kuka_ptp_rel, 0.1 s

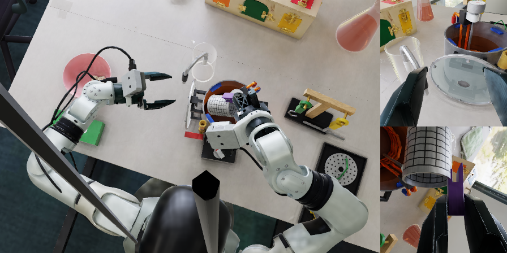R joints -103 -56 52 -28 -2 36 70, 300 4 279, 58 47 -67, 42 53 73, 13. L joints -11 80 -10 -4 -67 1 -48, 296 165 160, 51 -83 -21, -85 -52 0, 56. Camera 87 24 936, 18 7 -98, 38 -92 0

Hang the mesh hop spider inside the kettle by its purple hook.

R: PTP_REL {A1 -1.62, A2 3.25, A3 2.77, A4 2.45, A5 -3.19, A6 -5.40, A7 0.75}
R: GRIP(0.0)
L: GRIP(57.1)
